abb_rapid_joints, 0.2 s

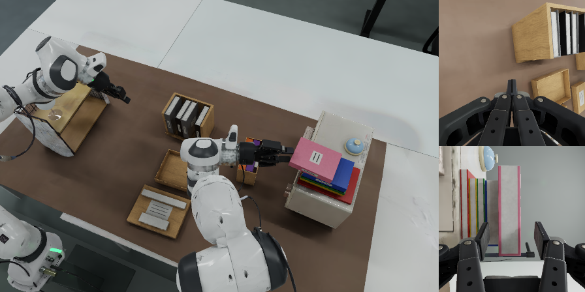R joints 41 10 -7 -120 -79 77 41, 543 -364 282, 32 -95 1, 0 1 100, 54. L joints -16 -2 9 -120 -38 128 23, 591 290 201, 21 -50 -84, -14 -87 48, 1. Camera 5 -341 1189, 46 19 -87, 38 -93 0
T_ROB_R: MoveAbsJ [40.7,10.4,-7.2,-119.5,-79.0,77.2,40.8], vmax, fine, tool0;
T_ROB_R: g_MoveTo 53.6;
T_ROB_L: MoveAbsJ [-16.0,-2.2,9.2,-120.2,-38.5,127.7,23.4], vmax, fine, tool0;
T_ROB_L: g_MoveTo 1.0;

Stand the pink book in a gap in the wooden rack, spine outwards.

T_ROB_R: MoveAbsJ [39.8,9.3,-7.9,-121.0,-80.0,79.4,40.8], vmax, fine, tool0;
T_ROB_R: g_MoveTo 54.0;
T_ROB_L: g_MoveTo 1.3;
